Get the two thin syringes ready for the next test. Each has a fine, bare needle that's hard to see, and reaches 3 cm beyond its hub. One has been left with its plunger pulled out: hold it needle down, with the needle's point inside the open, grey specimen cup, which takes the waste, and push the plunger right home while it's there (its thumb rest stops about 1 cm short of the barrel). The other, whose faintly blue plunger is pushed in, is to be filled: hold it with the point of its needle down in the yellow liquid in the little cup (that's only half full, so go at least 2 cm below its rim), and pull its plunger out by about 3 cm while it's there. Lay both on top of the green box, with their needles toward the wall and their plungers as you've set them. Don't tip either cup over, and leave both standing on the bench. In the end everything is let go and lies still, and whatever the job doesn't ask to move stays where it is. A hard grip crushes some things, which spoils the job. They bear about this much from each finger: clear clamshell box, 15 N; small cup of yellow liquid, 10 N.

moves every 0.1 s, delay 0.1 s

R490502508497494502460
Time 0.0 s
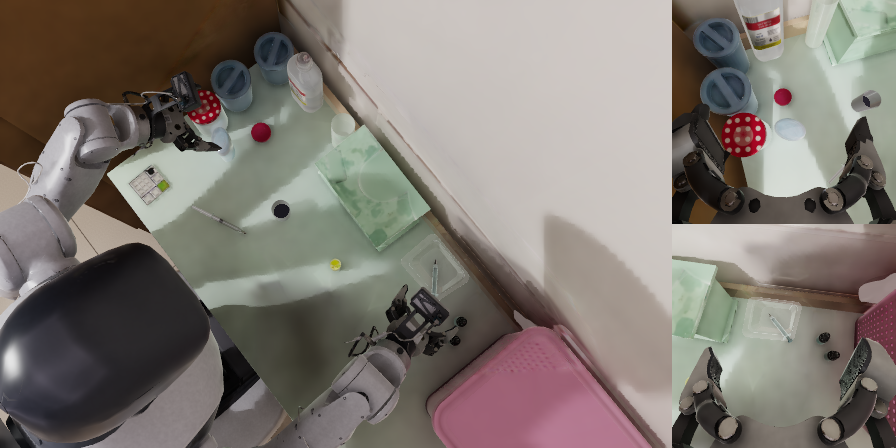C580 R548819264556557560573500432121e459815179 L438816360575559529536500407121e347803281

R480505515494487503460
R474504520494484503460
R473506520493483503460
R472507522493482503460
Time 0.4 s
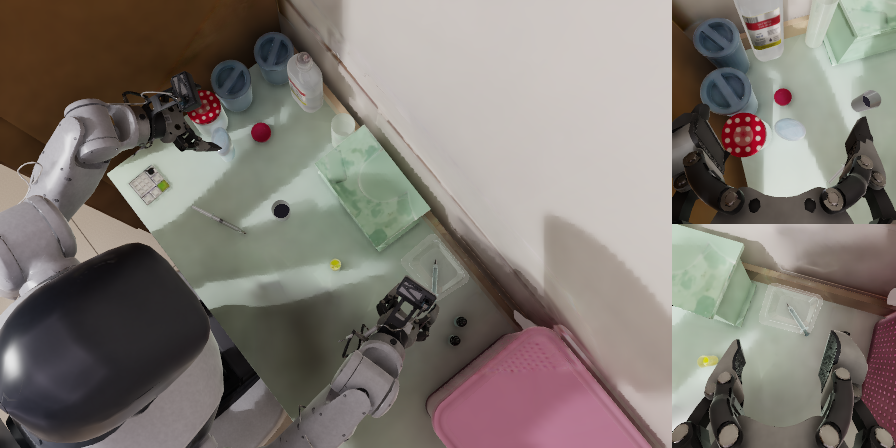C580 R539822269542564564584499446071e463815179 L438816360575559529536500407121e347803281

R473507521493482502468
R484504513496490501484e519496493
R484505513496490500495e521495491
R477509516494485500500
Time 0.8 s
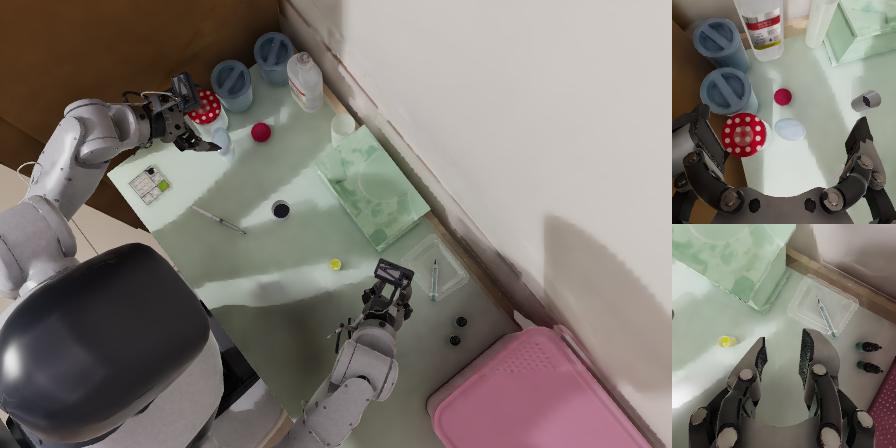C580 R528825277525571566594498466033e470814179 L438816360575559529536500407121e347803281

R482506512496489501500
R483506512496489501500
R476509516495485500500e524493497
R481507514496489500500e525491493
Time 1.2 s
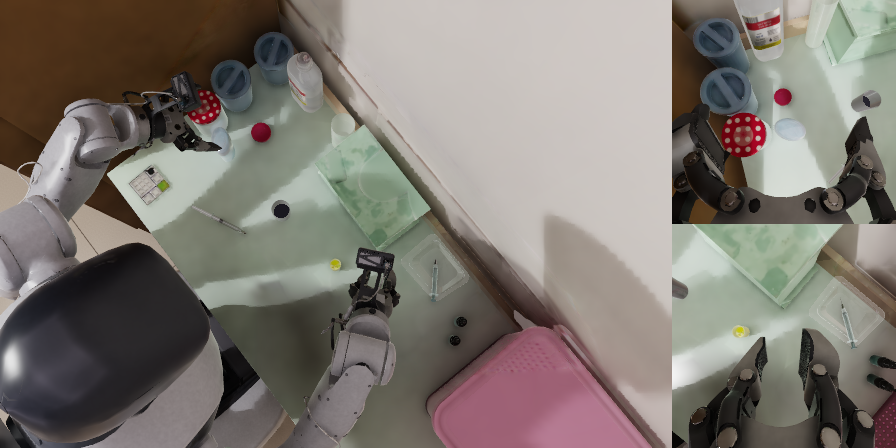C580 R520827282513575565598498482033e475813180 L438816360575559529536500407121e347803281

R483509511496489499500
R477511515496485499500
R480509513497488500500e519493502
R480508513497489500500e522491502
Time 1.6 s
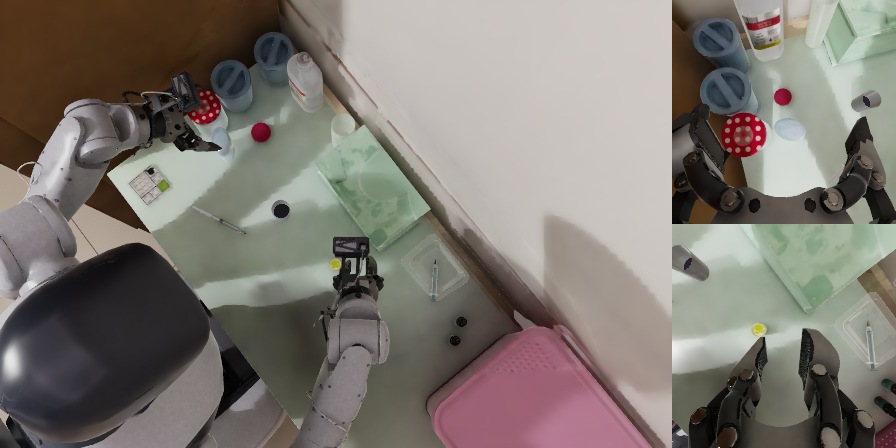C580 R509832288500578562600498502033e483810180 L438816360575559529536500407121e347803281

R478512514496486498500
R480510513497488499500
R479509514497488499500
R475511516497485498500e518492511
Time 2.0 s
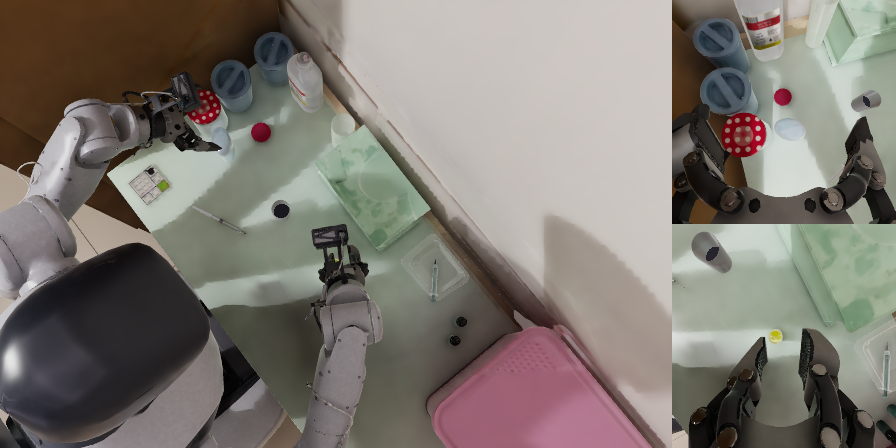C580 R502835291493581558598496518033e488808183 L438816360575559529536500407121e347803281

R477510514498488499500e520491507
R481511511497488498500
R476513513497486498500
R476511513498488498500
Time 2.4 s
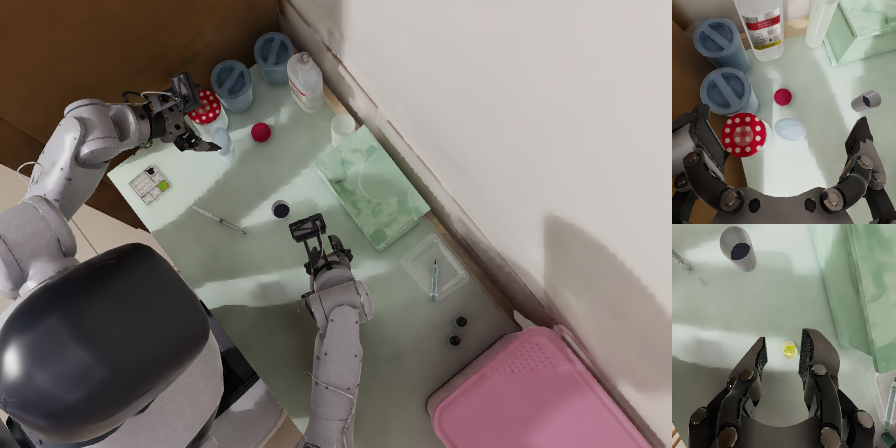C580 R492840296484583553593495536033e493806187 L438816360575559529536500407121e347803281

R476511513497489498500e510494516
R473512514496487497500e513492521
R476510513497488497500
R474510513497488497500
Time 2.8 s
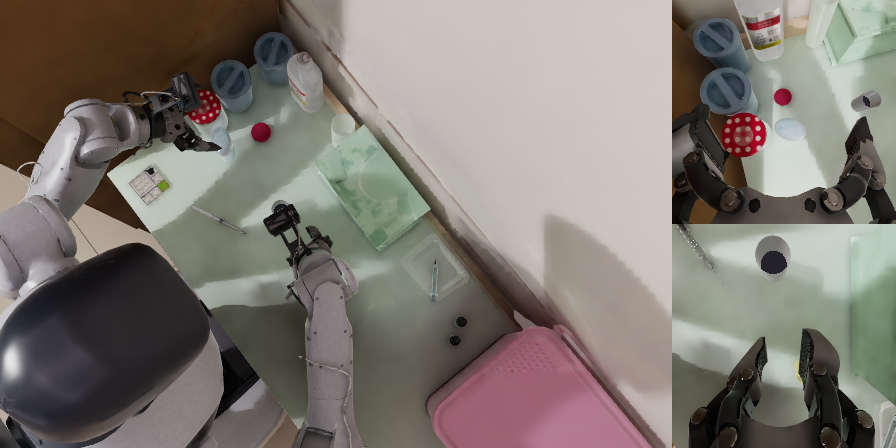C580 R480845301477586545584494554033e495805196 L438816360575559529536500407121e347803281

R470512514495488497500
R470511513495488497500e506492528
R471509513496489496500e507489528
R472511512495489494500
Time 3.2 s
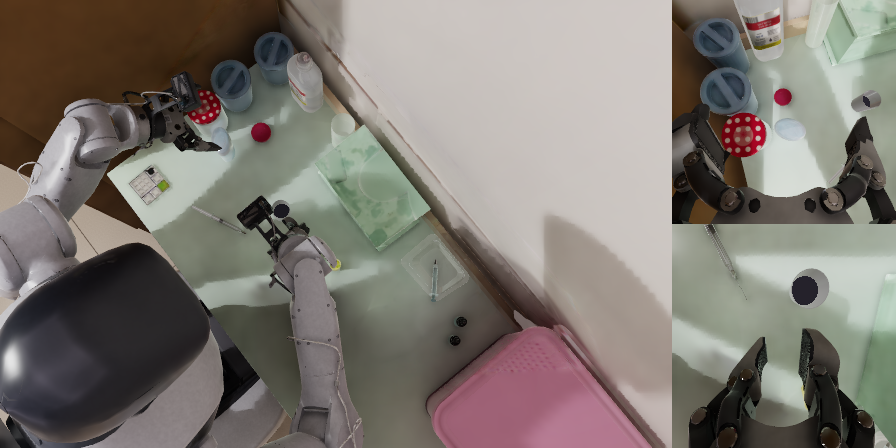C580 R470850305475590536575495565033e495803205 L438816360575559529536500407121e347803281

R470510512494489495500
R468509512494489496500
R467509512494489495500e496486536
R467510511494489495500e497483537
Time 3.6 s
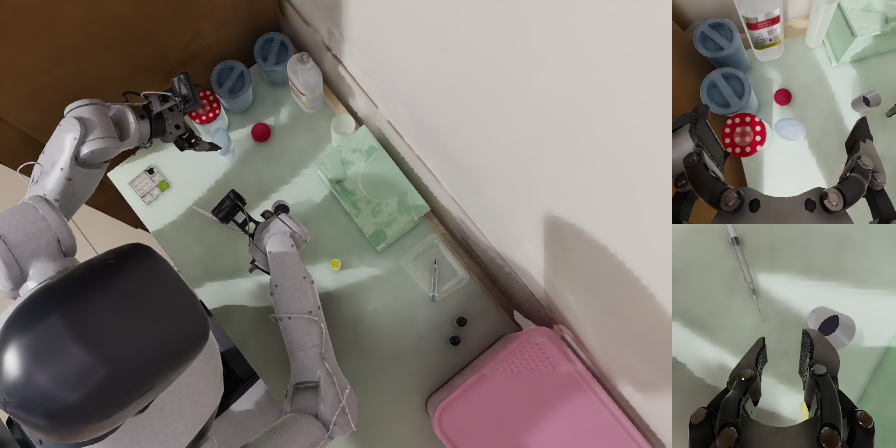C580 R455855309476594523563497578033e491800219 L438816360575559529536500407121e347803281

R471509510494490493500
R473508509494492494500
R473506508495493495500
R479504507496494496500e494482527
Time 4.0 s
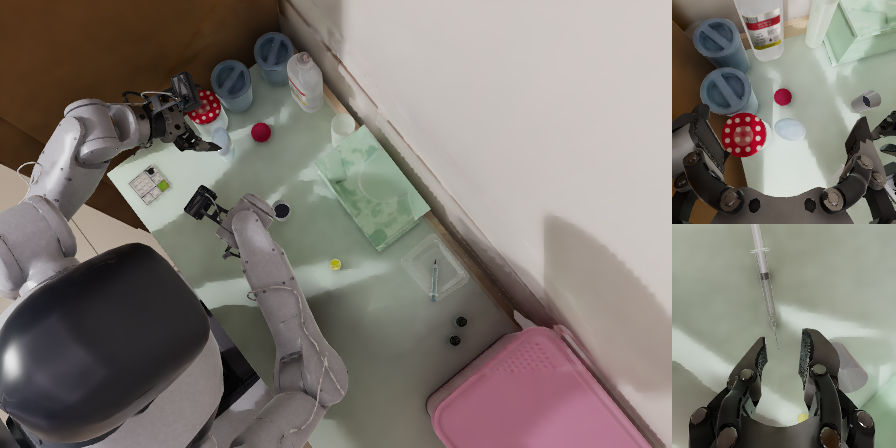C580 R446858311482597514554498584033e488796230 L438816360575559529536500407121e347803281

R483503505497495497500e499480524
R493503505498496495500
R493503504498497497500
R492502503498498498500
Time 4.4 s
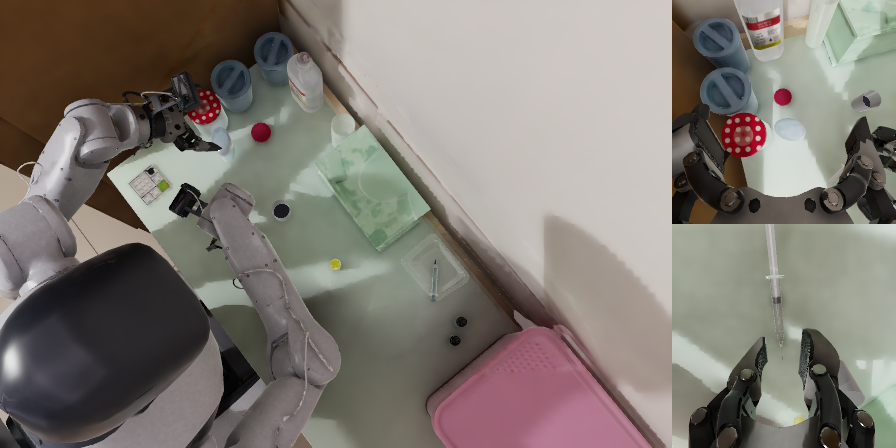C580 R439860313485599509549499587033e485791238 L438816360575559529536500407121e347803281

R493501502498498498500e500486513
R493501502e502484514
R498501503499498497500
R496502502499498497500
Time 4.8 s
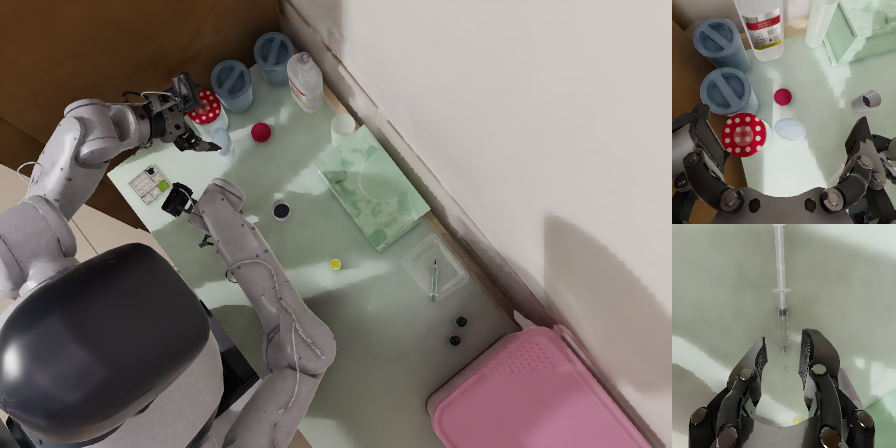C580 R436861313487599506547501588032e483787242 L438816360575559529536500407121e347803281

R496501502
Re501494504
Re503495503
R503500501
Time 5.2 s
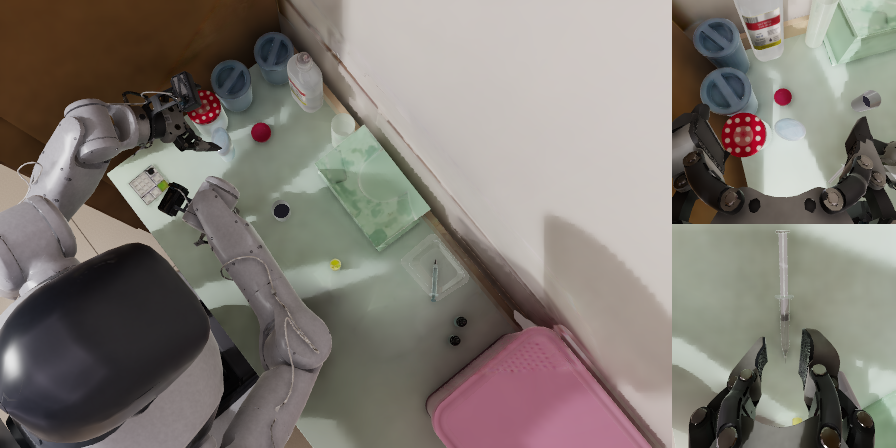C580 R435861314488599505545501589032e482786244 L438816360575559529536500407121e347803281

hold
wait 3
R500503500
R500506500
R499506499
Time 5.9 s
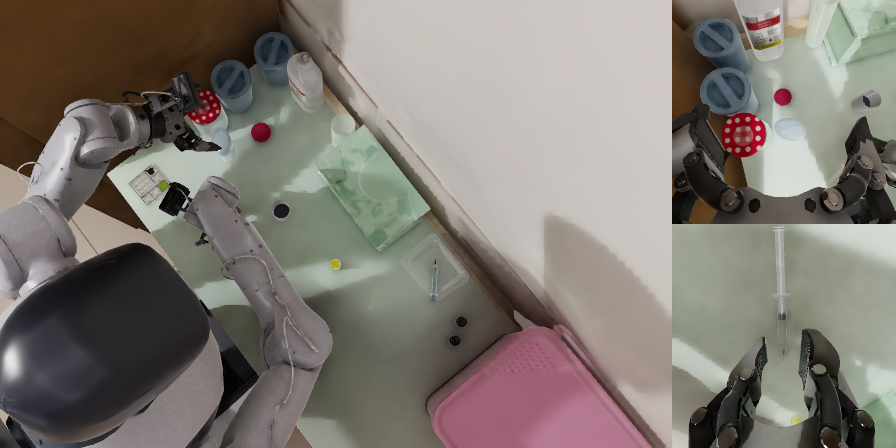C580 R436862314489599506546500589032e482785244 L438816360575559529536500407121e347803281

R498506498
R498507499e501495503
R499507499e502494504
R502506500
